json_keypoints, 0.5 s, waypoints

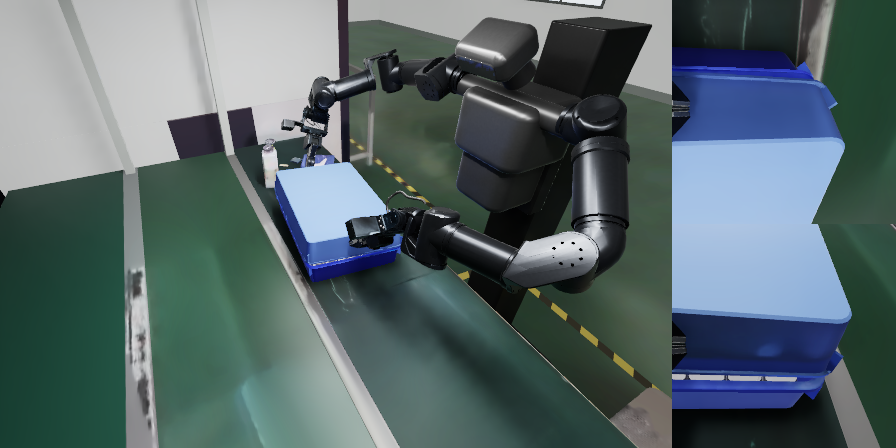R 330 -531 143, 39 57 -72, -2 -78 -62, 0. L 387 -61 146, 30 -62 -72, -13 -78 62, 0. Camera 786 616 801, -35 -72 -60, -90 44 0
{"right": {"points": [283.5, -599.3, 230.3, 330.7, -523.5, 149.5, 330.3, -539.2, 137.1]}, "left": {"points": [351.6, 13.4, 233.2, 386.1, -69.0, 152.5, 388.7, -53.5, 140.2]}}

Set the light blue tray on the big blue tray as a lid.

{"right": {"points": [287.5, -597.0, 214.3, 333.8, -519.2, 134.9, 333.8, -535.0, 122.1]}, "left": {"points": [340.4, 5.5, 217.4, 372.7, -79.4, 138.4, 375.5, -64.2, 125.7]}}
